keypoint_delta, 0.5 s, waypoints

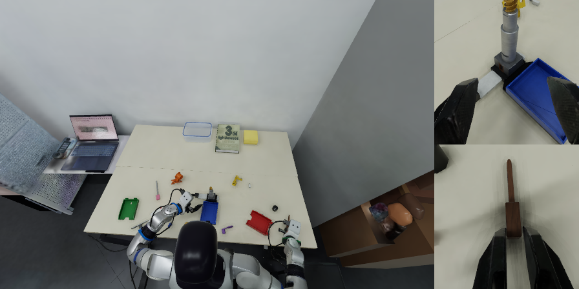R 343 1006 226, 25 75 61, 92 1 -39, 11. L -122 908 346, 68 50 54, 62 1 -79, 59. Camera 1021, -2 79 62, 100 2 0

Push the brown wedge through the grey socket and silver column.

R500500501511499496490498505 L500500500503500496498500503
